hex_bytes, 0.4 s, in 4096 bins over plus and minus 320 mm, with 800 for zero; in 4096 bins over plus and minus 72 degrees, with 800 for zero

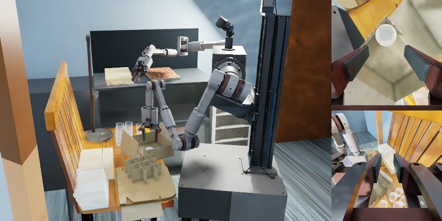R -177 483 1864, -28 42 -86, -95 -2 30, 23. L -87 784 1664, 0 100 0, -96 0 27, 63. Camera 897, 0 34 94, 100 0 0

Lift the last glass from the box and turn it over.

800800800800800800AFF8077EC8917FD7FA7FD481
